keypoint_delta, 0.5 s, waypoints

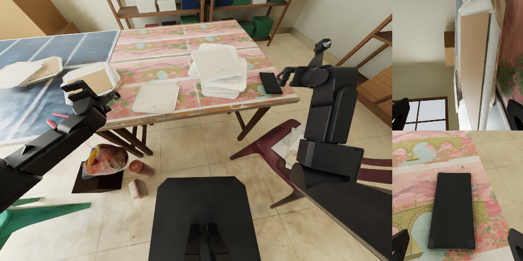R 400 306 426, 3 56 83, 100 0 -4, 99. L -452 322 359, -54 12 83, 6 99 -11, 99. Base. Camera 405, -1 88 48, 100 1 0

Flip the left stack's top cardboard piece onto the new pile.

R500500500495500500504500500 L476497533492442504500555490 B500500500
